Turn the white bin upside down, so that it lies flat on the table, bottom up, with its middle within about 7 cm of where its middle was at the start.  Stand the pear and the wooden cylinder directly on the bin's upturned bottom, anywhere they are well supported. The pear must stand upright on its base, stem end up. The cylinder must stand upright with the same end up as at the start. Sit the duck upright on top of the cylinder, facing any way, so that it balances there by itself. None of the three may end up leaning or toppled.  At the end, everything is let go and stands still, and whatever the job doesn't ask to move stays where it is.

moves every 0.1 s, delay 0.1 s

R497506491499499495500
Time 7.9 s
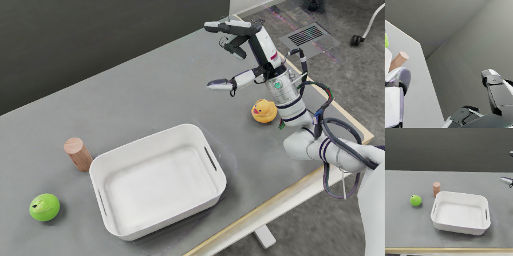C557 R510619372400499498499427569095e587629308

R494513483498497489500
R494513481496495485495
R496510485496496482495
R496507487496495481500
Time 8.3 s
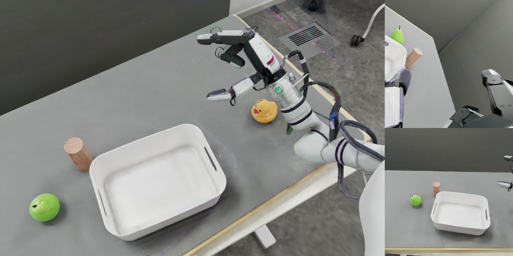C557 R507623366402518494483432571094e597622307

R496507488496494481500
R496508488496495481500
R496509488496495481500
R496509487495495480495
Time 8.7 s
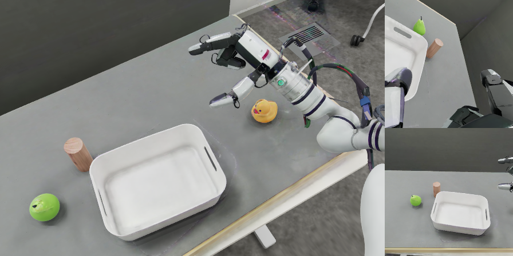C557 R506626362410542486463443573093e607607310

R496510487496495480495
R494511484495495480495
R495514484495495479500
R496516482494495479500
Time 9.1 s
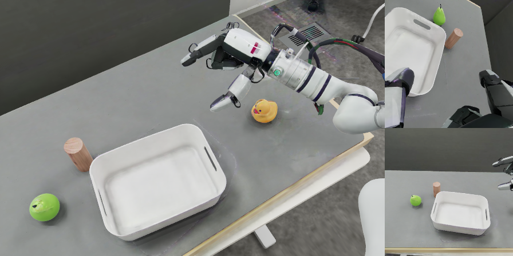C557 R504627358425563479446459573087e611591312

R498518484495497479500
R498515486496497480495
R497513486496497480495
R496514485497497479494
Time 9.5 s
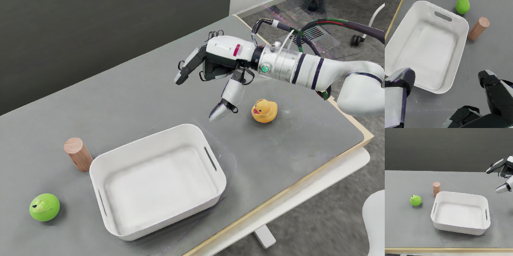C557 R502631353446579471434481573084e612585312

R496515484497497480500
R496518482497497479500
R497519479495498479500
R495515478495499480495
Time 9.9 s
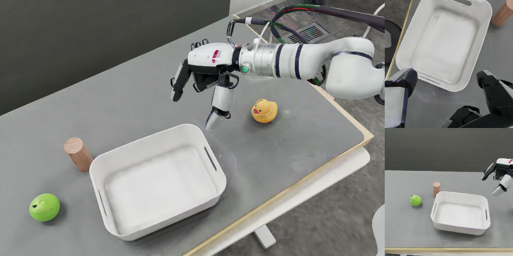C557 R500637347471589466430504572081e606581319

R493512479497499481495
R492512478499498481493
R491512476499499480495
R490513471500500480492
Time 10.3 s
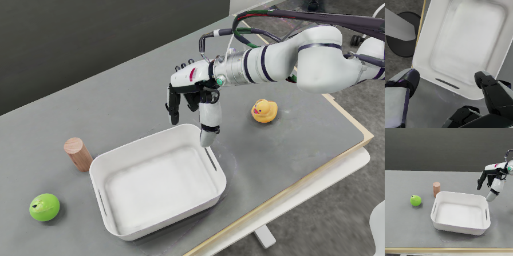C557 R498642339495592461435527571074e592581329

R489514468502501481494
R493509479502499488500
R495507479503500492493
R493508473504505492493
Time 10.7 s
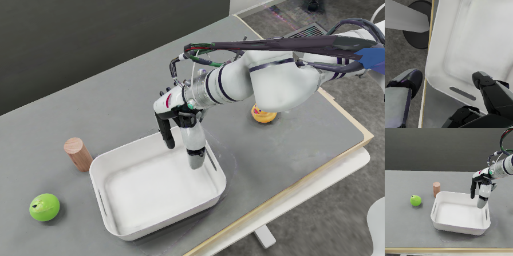C557 R494646329510592461444538574067e571578336

R493510465506503490495e436485502
R493508465508504493492
R494505467510505497493
R496505471510504499500
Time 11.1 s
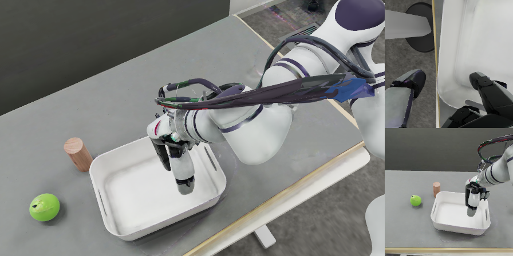C557 R491649315513593467456535583058e550575336

R498504481507501498500
R499507486505500499494
R498509487504502501494
R500510487504501500495
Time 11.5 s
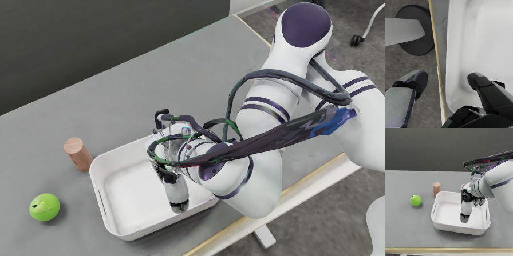C557 R490652308512596474460529587053e534575331

R499508490503501500500e478499487
R500506492503500500500e483495489
R499504494503500500500
R499504494
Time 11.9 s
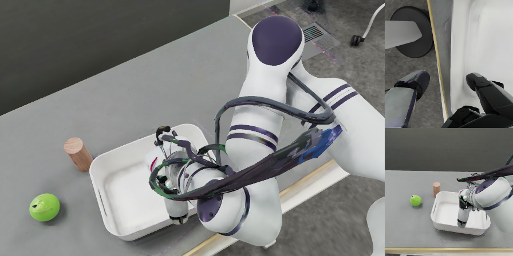C557 R489654305511597477461525589051e526576326

R499505494502501501500
R499505494e486495488
R500504495e489490490
R500501498
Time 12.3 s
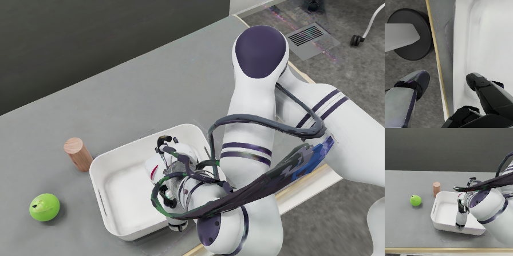C557 R489656303510597478462524589051e522575323

hold
hold
hold
R499509500505500502500
R499519500510500504500
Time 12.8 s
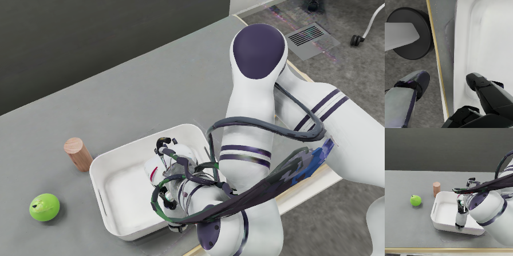C557 R488657303507598481463520591051e519576321

R501526499508499502500
R500528499504499500500e483509481
R500525500e488501485
R499520500
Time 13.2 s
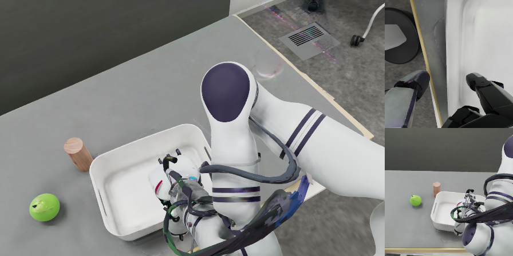C557 R489668304506599489462513592051e512582315

R499515500
R500512500
R500506499500500501460e496499494
R500502499500500501460e496496494
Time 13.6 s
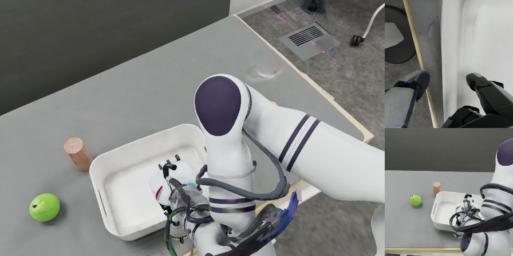C557 R488672304505599488463513592039e511584313

R500500500501499499465
R499500500500499500482
R499500500500500500495
hold
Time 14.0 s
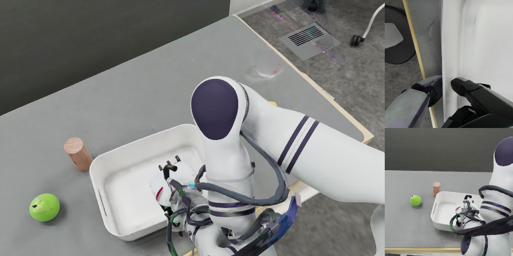C557 R488672304505599489462512592003e511581313

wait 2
R500488501496500498500
R501475502492500496500
R498459506488502496500
R496450509486504496500
